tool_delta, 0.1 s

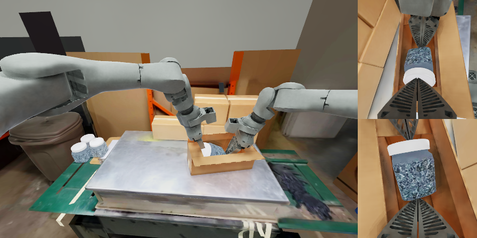R 237 514 539, -29 94 16, 10 -14 99, 0. L 105 450 525, 33 92 22, 13 19 -97, 0. Base. Camera 577, -1 50 87, 100 1 0

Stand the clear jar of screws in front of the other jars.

R511497503501502499500 L508504495499502501500 B500500500
